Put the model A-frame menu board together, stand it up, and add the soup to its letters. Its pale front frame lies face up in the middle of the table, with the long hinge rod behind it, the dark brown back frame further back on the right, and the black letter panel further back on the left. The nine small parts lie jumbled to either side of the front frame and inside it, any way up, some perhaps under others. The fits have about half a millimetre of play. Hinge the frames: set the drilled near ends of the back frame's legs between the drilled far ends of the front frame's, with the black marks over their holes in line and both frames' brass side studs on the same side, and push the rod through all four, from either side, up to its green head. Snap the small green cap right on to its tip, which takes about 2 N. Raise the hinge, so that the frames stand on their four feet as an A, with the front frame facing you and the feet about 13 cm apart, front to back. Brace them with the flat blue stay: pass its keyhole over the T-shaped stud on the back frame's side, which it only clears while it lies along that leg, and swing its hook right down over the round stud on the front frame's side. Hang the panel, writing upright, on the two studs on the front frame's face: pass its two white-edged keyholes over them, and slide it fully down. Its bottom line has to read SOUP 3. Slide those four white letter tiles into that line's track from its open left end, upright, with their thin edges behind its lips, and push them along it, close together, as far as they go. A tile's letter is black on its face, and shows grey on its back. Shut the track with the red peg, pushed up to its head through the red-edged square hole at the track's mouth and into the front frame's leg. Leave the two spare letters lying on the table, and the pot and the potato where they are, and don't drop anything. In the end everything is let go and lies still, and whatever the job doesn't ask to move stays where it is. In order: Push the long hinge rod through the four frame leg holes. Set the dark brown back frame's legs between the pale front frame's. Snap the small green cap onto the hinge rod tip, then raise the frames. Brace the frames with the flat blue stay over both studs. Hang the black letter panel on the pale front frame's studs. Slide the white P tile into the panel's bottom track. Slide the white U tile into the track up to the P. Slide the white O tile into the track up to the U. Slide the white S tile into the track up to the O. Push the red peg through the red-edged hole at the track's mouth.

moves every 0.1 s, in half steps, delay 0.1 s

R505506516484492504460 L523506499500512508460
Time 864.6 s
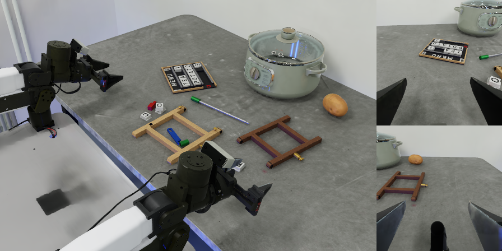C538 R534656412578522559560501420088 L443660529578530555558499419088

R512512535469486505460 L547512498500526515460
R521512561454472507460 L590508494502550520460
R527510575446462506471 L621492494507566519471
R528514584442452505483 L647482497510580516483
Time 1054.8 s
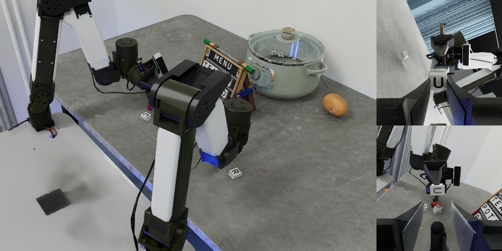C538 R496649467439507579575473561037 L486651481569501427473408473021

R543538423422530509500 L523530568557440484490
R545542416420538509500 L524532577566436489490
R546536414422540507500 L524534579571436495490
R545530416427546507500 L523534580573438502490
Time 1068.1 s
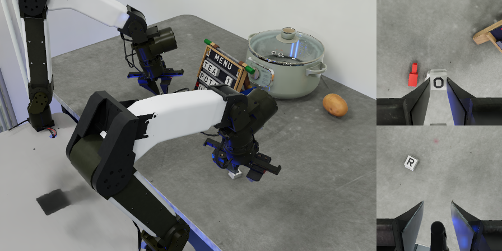C538 R529662415519594528582501442037 L480673513526595518593480470021

L556472522564560457490
L558468522569556461490
L558464522574552462490
L559460520578546465490
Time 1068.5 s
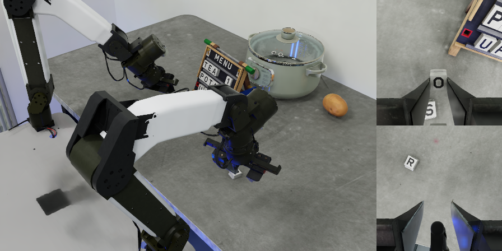C538 R529662415519594528582501442037 L486672518554575537571482432021

L559458520582542467490
L555462517574534471490
L550462515565526474490
L546466514539516481490
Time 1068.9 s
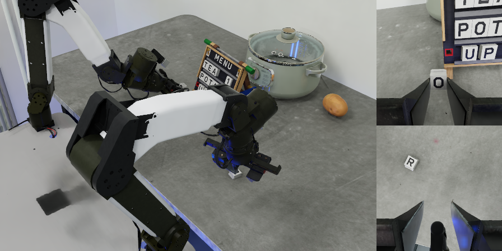C538 R529662415519594528582501442037 L494671522573546550552509415021

L542476513519510487490
L536484511505506491490
L530490505500506494490
L523488499500506494490
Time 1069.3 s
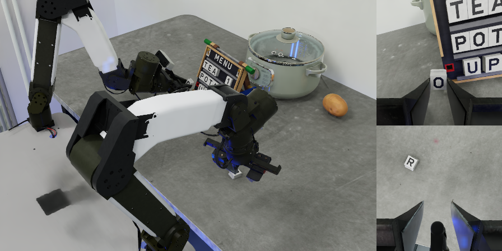C538 R529662415519594528582501442037 L499670525576536553550518416021

L518488495500506494490
L514488494500506494490
L513486493500506494490
L513484493500506494490
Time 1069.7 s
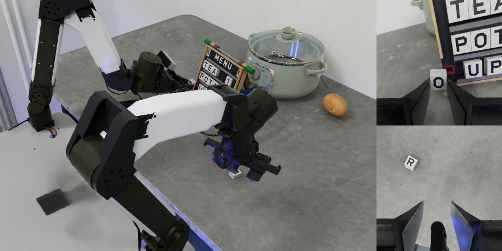C538 R529662415519594528582501442037 L500670526576536553550518416021

L513484493499506496490
L513486491499508496490
L511488493499506496490
L506492495
